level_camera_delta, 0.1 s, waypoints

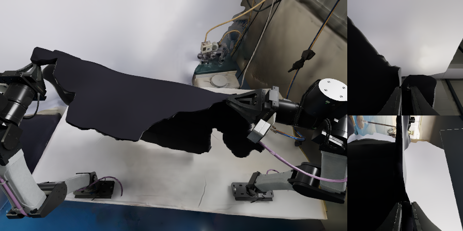R 147 364 274, -96 1 28, -2 -100 -4, 9. L -414 369 408, -1 -1 100, -1 -100 -1, 9. Camera 992, -1 84 54, 100 1 0

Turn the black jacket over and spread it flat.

R499500499500500500491 L499500498500500500491
